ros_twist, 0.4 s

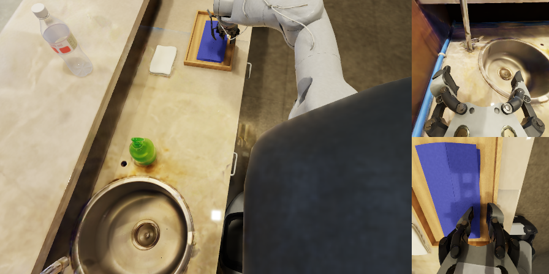R 211 -820 42, -3 -34 -94, -100 5 1, 29. L 347 231 131, 94 -17 -28, -17 -98 4, 121. Camera 213 -2 844, 4 -38 -92, -99 -12 0

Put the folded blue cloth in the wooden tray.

right_twist: {linear: {x: -0.064, y: 0.025, z: 0.130}, angular: {x: 0.00, y: -0.03, z: 0.28}}
right_gripper: {position: 0.030}
left_twist: {linear: {x: 0.000, y: 0.000, z: 0.000}, angular: {x: 0.00, y: 0.00, z: 0.00}}
left_gripper: {position: 0.121}
